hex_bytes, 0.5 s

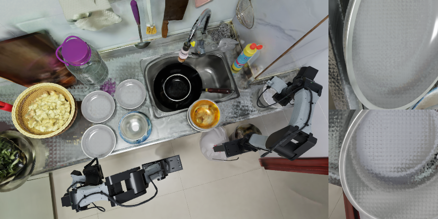R 582 922 289, 15 98 15, 69 -21 69, 46. L -332 986 -39, -10 72 68, -12 -69 71, 46. Camera 1085, 0 97 23, 100 0 0

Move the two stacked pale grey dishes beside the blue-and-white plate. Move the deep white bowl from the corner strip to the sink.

7CE6D0A5E7F080480158F8096CDA1F7D27F77F2890
